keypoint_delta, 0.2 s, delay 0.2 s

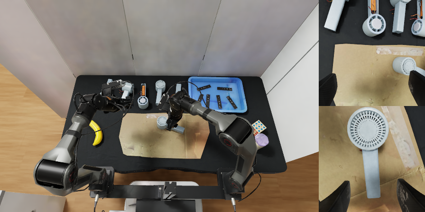R 73 900 382, -1 100 1, 42 0 91, 53. L -169 791 412, 32 87 38, 94 -35 2, 86. Camera 1013, 0 89 46, 100 0 0

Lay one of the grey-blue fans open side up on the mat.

R492504501509501503501500497 L500500500496501500504498501
